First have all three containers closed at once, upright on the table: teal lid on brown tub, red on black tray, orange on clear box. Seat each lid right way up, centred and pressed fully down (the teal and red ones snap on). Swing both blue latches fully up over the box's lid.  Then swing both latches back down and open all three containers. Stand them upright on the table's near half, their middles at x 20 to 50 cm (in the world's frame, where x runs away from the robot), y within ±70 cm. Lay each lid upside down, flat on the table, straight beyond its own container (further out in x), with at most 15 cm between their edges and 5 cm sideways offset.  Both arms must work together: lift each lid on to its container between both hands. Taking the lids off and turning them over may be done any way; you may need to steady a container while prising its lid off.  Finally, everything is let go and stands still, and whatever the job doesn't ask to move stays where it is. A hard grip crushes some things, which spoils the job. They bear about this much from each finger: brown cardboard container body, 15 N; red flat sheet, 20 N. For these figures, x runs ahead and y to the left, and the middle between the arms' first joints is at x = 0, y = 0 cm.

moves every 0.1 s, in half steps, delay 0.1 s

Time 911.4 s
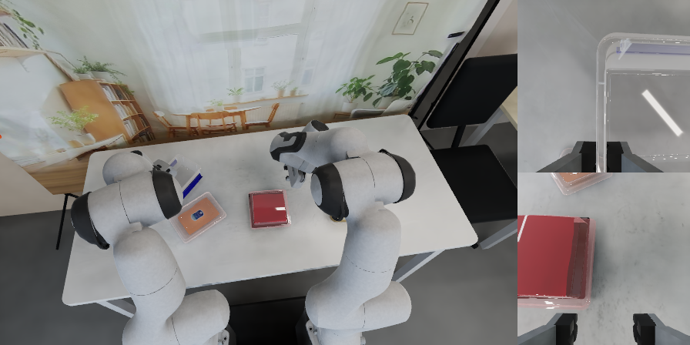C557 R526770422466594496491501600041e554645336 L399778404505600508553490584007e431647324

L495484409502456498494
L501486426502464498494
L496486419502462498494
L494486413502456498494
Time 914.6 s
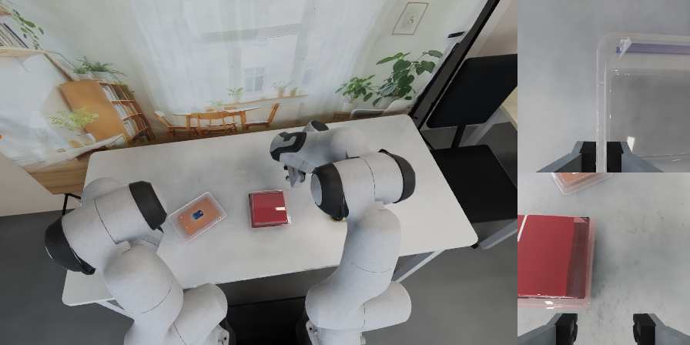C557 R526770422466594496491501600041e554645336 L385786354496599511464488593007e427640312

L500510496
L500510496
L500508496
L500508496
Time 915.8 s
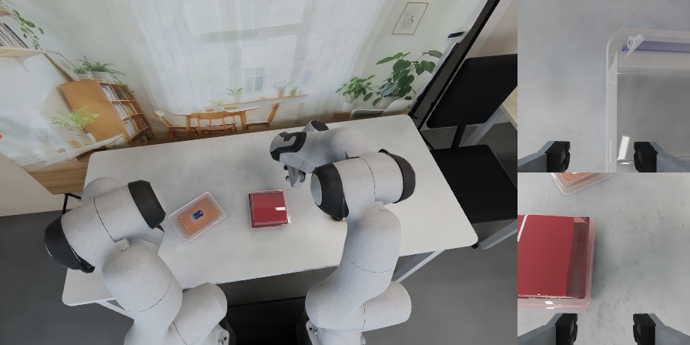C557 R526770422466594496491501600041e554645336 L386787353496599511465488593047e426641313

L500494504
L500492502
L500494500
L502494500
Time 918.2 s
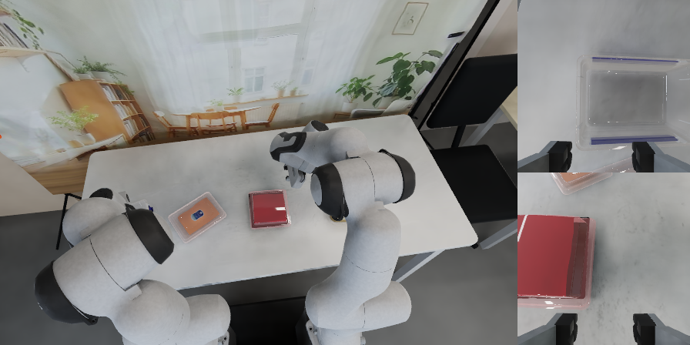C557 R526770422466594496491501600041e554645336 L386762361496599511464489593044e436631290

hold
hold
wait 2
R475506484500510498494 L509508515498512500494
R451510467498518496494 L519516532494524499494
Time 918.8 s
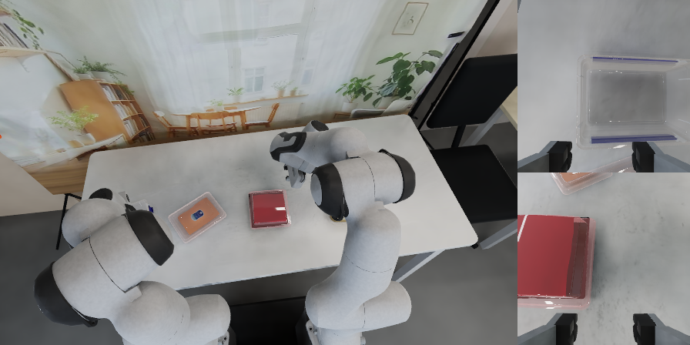C557 R526770422466594496491501600041e554645336 L386762361496599511464488593044e436631289

R440512460498522496500 L522518538492530499500
R427514447498526496490 L527524553490536497489
R425512441498528496487 L524530561490538497486
R435508444498528496494 L520532560490536497495
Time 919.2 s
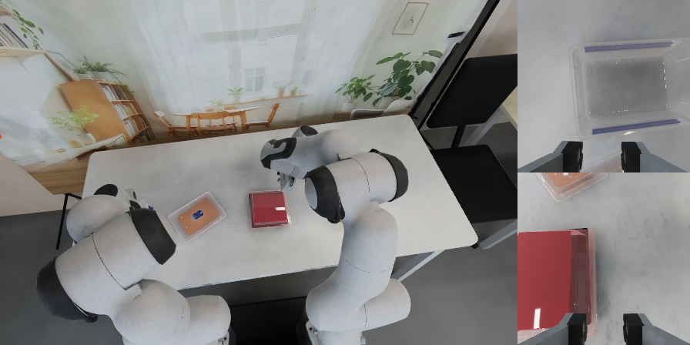C557 R517772418469595498500502600019e550645335 L390762364498600508477491597021e437631291

R433504441498530496508 L522536562490536497508
R433502439500532496500 L524538565490538497500
R439498442500530498500 L522534560490536495500
R438498438500530498487 L524536563490536495486
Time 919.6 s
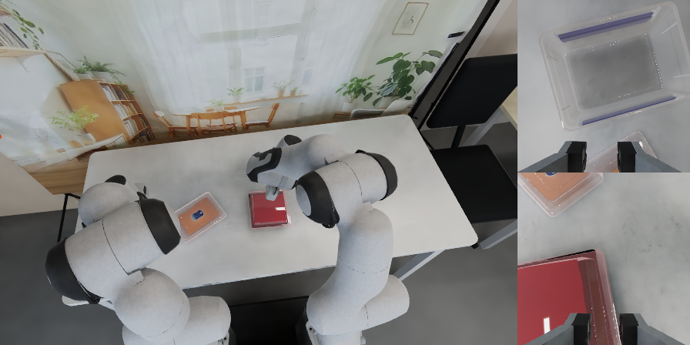C557 R506775412471596501514503599021e545645334 L395765371500600504494496600022e437633298

R436498436500530498487 L524536565491538493486
R443496440500528498500 L522534560493536493500
R440498438500530498506 L526536565493538493506
R438498438500532498500 L528538567493538491500
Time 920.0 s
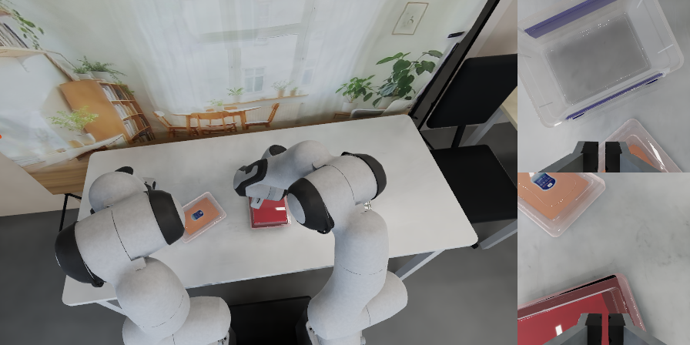C557 R496777406473596503525503597005e540645332 L398767376502600500509500600005e438635304

R445498445502530498500 L528538563493536491500
R445502445502530498500 L530540565493536489500
R443504444502532496500 L530540567493538489500
R451506449500528496500 L528538563495536489500
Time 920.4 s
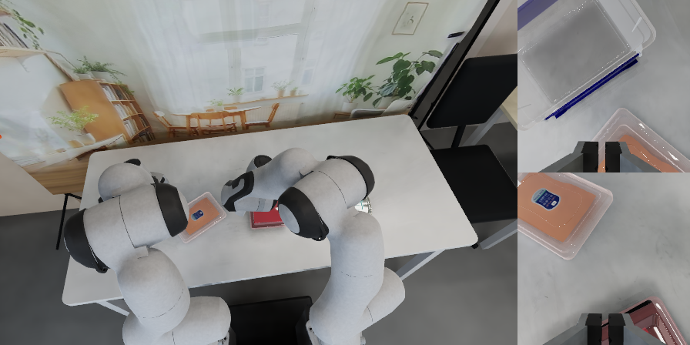C557 R484778398475597507540503592005e534645329 L403770383504600495528503596005e438638311

R447508449500528496500 L528540565495536489500
R443512448502530496500 L532540565495538487500
R450514455502528496500 L528540563495534487500
R444516452502528496500 L530540565495536485500
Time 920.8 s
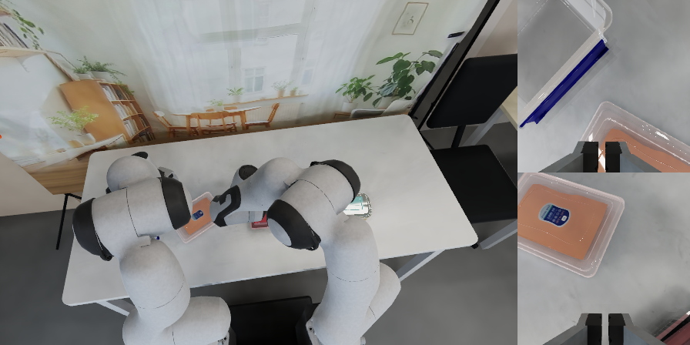C557 R473779390478597510552503585005e527646325 L407773390505599491544506590005e438641317

R442516452502530496500 L532542567495538485500
R447514461502528498500 L530540563496534484500
R440514460504528498500 L532542565496534484500
R439516464504528498500 L530542563496534484500
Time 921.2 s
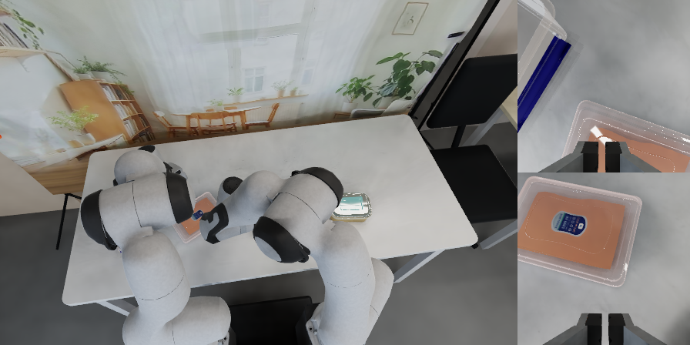C557 R464781382481597513564502577005e519648319 L411776396507599487559506581005e439644323

R443516468504526498500 L528540561498534484500
R460514480504520498500 L521536550499524486500
R467512485504518500500 L520532544499522486500
R475510492502516500500 L518530540499520486500
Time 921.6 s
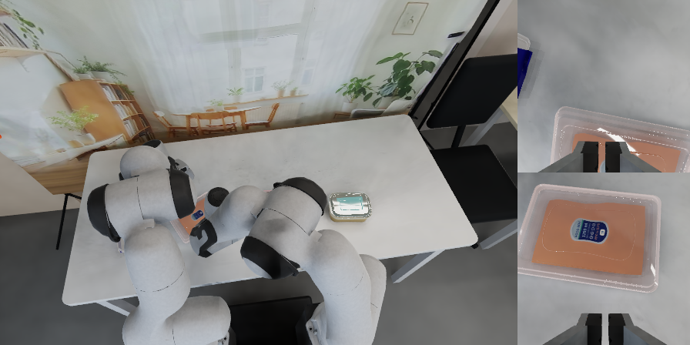C557 R454782376483597516572501570005e512650314 L415779402509598484570506572005e438648328

R477508492502514500500 L518528538499518486500
R479508492502512500500 L516528538499516486500
R483508490502512498500 L517526534499514488500
R487508493502510498500 L515526532501512488500
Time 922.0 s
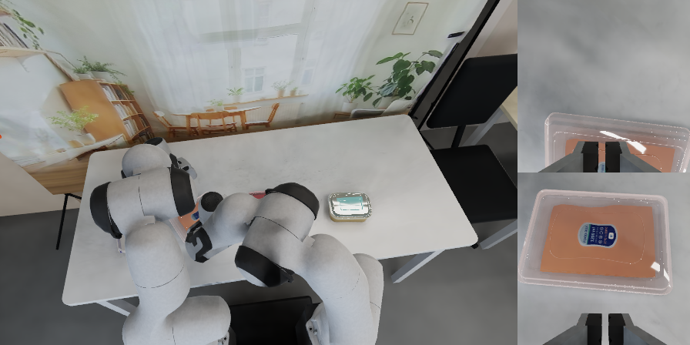C557 R451783374484597518575501566005e509651311 L416780405510598482574505567005e438650330

R489508493500510498500 L515526530501512488500
R489508493500508498500 L515524528501512488500
R489508493500508498500 L515524528501512488500
R492506495498508498500 L514522525501510490500
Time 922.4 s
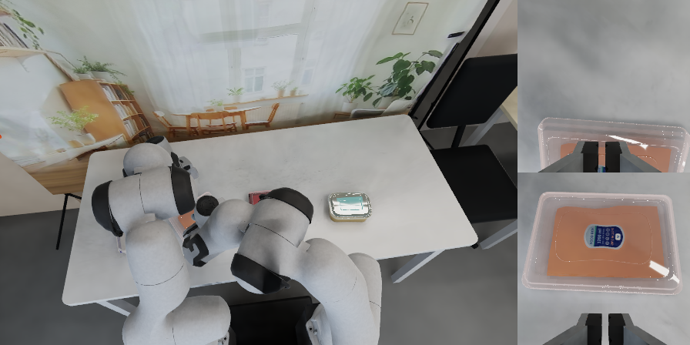C557 R447783373485597520578500562005e506652308 L417781407511598481578504563005e438651332

R498506498498506500500 L512522523501506490500
R502506500 L510520519501506490500
R506504501 L510520519501504490500
R506504501 L510518517501504492500
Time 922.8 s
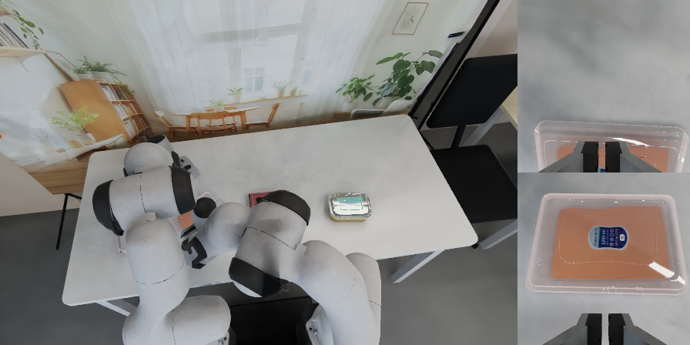C557 R446784372485597520579500561005e505653307 L418781408511597480579503561005e437652332

R506504501 L510518517501504492500
R506504501 L509518515501502492500
R506502501 L505514511501502494500
R504502500 L501508506
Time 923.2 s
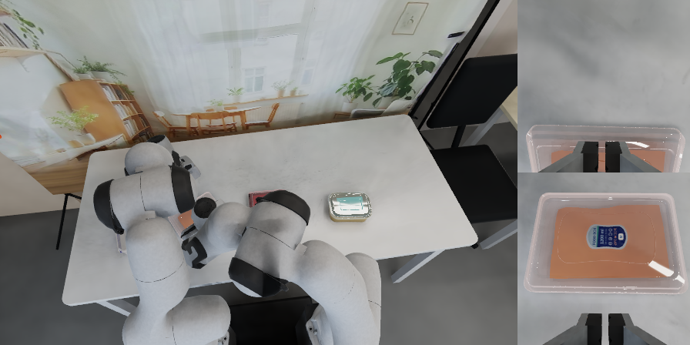C557 R446784372485597520580500560005e505653307 L419783409513597480580502560005e437653334

hold
L500496500
L502494498
R498498496 L502494498
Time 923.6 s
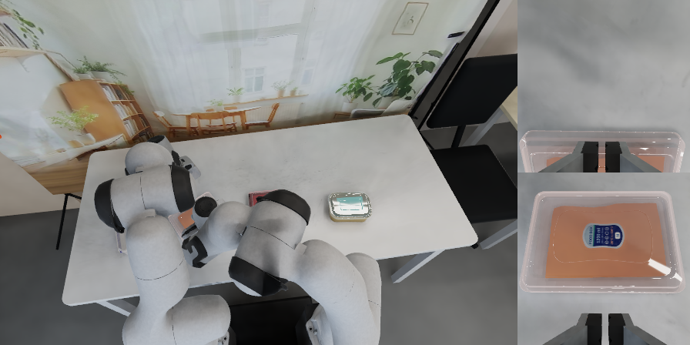C557 R447784373485597520580500560005e505653308 L419784410515597480580500560005e436655335

L502496496
L500496496
L500496496
L500496496
L500496496
L500496496
L500496496
L500496496
L500496496
L500498496
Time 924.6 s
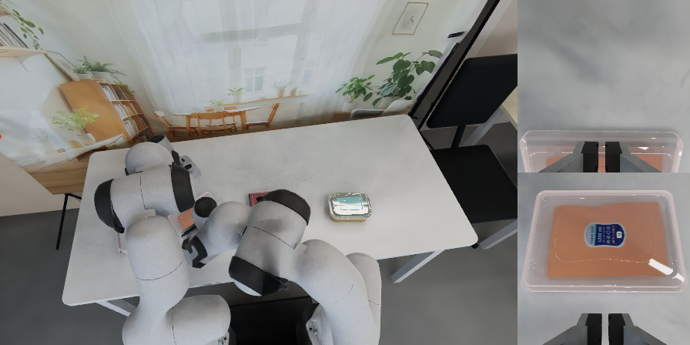C557 R447785372485597519580500560005e505653308 L419784410515597480580500560005e436655335

L500500496
L500500496
hold
hold
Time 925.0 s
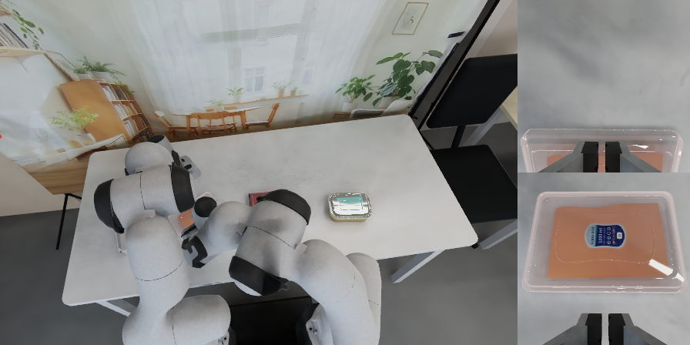C557 R447784372485597520580500560005e505653308 L419784410515597480580500560005e436655335

hold
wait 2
R500522500 L502522496
R498540500 L503540492
R496552502 L503554492
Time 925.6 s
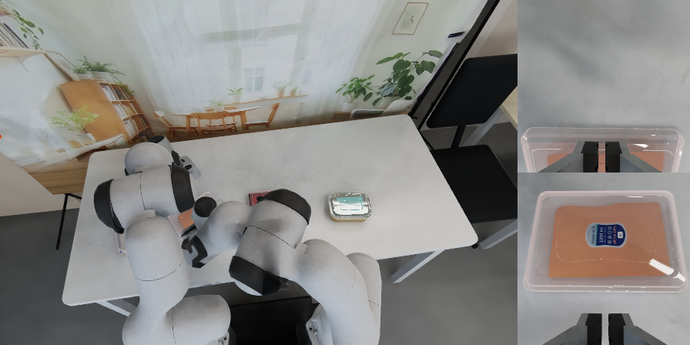C557 R447785372485597519580501560005e505653308 L419784409515597480580500560005e436655335

R497548506 L502550498
R493550511 L502552504
R491548515506500501500 L503548508
R488546517508500501500 L503546510
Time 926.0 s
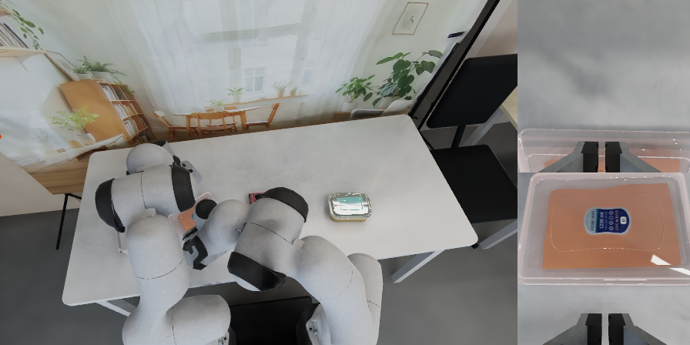C557 R448789370486598517580502559005e504655310 L419788407514597479580501560005e436656336

R488538517508500501500 L505538513
R488536517508500501500 L503536512
R489534515506500503500 L503536514
R489532515506500503500 L503534514
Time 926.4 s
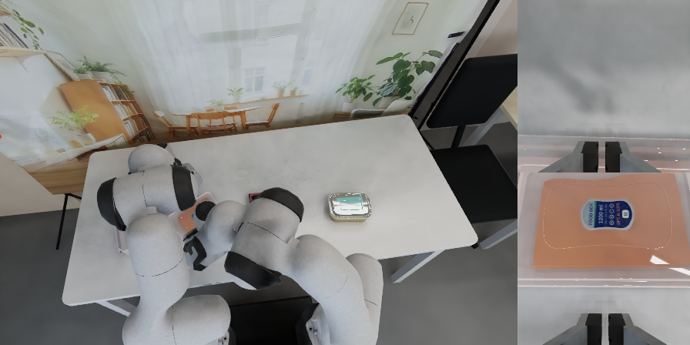C557 R447793371487598517580501560005e502658312 L419792406514597479580501560005e436658337

R491534515506500503500 L503536514
R492536517508500503500 L503538514
R493532515508500503500 L503534514
R493528513508498501500 L502530516
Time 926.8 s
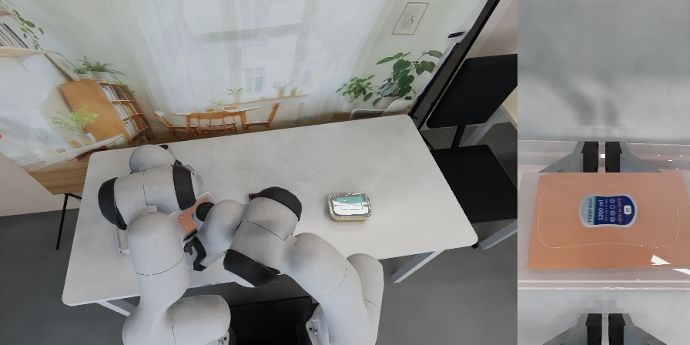C557 R447795371486598517581501559005e501659313 L420794406514597479580502560005e436659338

R491522513506498501500 L500524516
R491518513506498501500 L500522518
R491516513506498503500 L500520518
R493518511506498501500 L500520518
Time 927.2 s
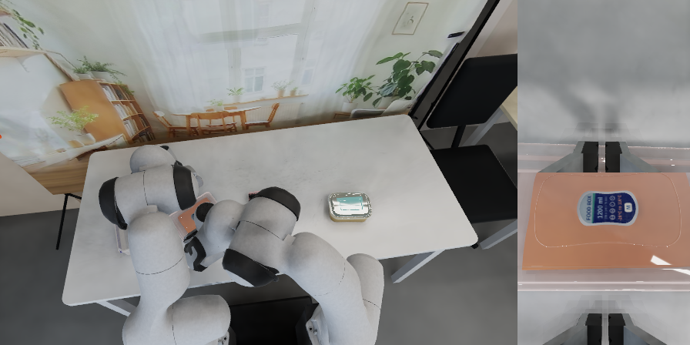C557 R447796371486598517580501559005e501660314 L420795406514597479580502560005e436659339

R495518512506500501500 L500518516
R495514508 L499514512
R496508504 L499508510
L497502506
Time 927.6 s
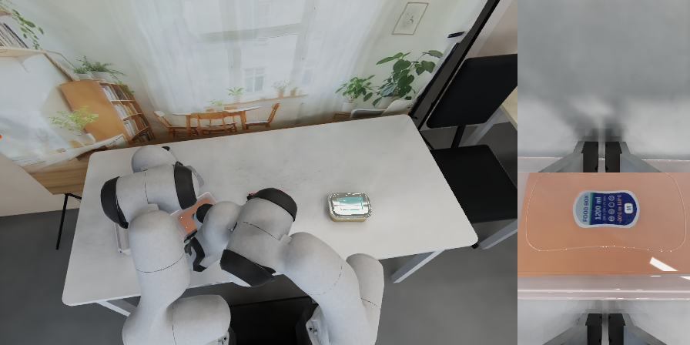C557 R446798373486597519580500560005e499662314 L420797407514597480580501560005e436661340

R498496498
L498496500
R502496500 L500496498
R504496502 L500496496
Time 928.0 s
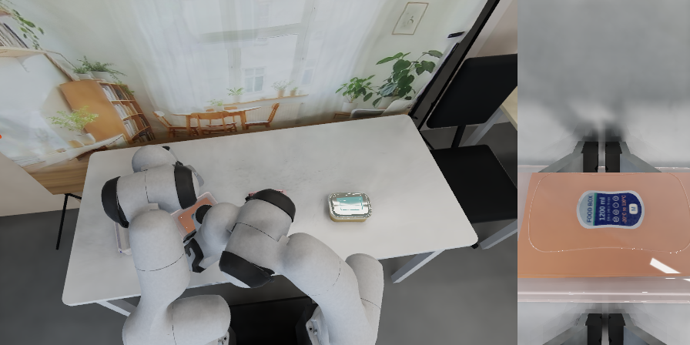C557 R445798372486597519580500560005e498663314 L420798408514597481580500560005e435662341

R504498502 L500496496
R504498500 L500496496
L502496496
L502496496
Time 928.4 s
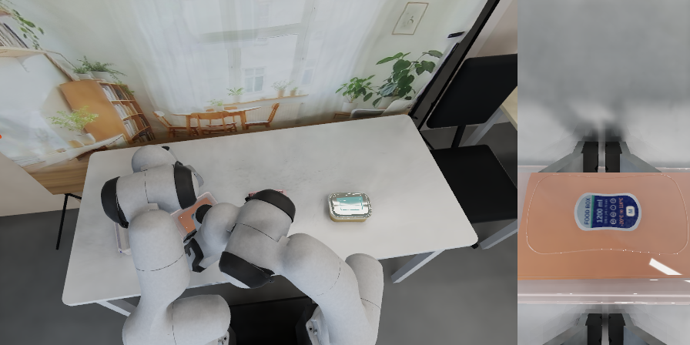C557 R446798373486597520580500560005e498663314 L420798408514597481580500560005e435662341

L502496496
L500496496
L500496496
L500496496
L500496496
L500496496
L500498496
L500498496
R498498502 L503498492
R495498506 L505498488
R491498511 L509498485
R487498515 L511498485
R487498515 L511498487
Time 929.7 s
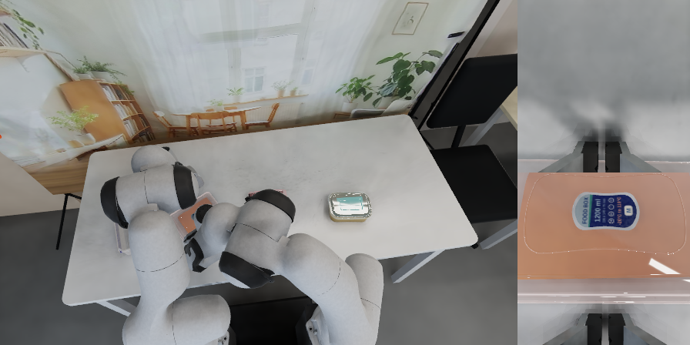C557 R446798373486597520580499560005e498663314 L420798407515597480580500560005e435661340

R482500516 L511498489
R482502516 L513500489
R482504516 L511502491
R482504516 L511502491
